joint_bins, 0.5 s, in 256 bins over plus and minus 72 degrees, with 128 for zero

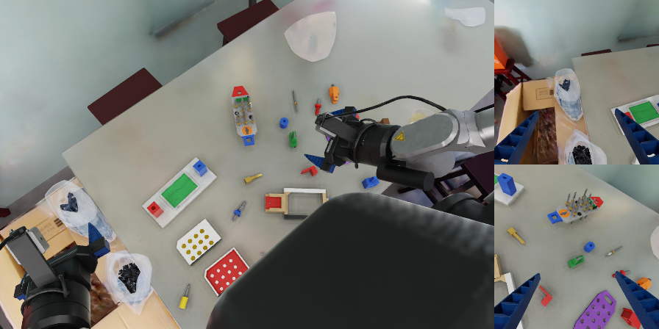R joints 30 -101 22 -130 33 28 2, 304 -370 144, 68 11 -72, 42 -86 27, 101. L joints -5 9 5 -137 -163 -80 -87, 437 217 239, 80 -12 -58, -15 -99 0, 101. Camera 142 -1 886, 28 -23 -93, -64 -76 0

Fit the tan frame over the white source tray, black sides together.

132 120 133 128 118 139 121 255 128 128 128 128 128 128 128 255
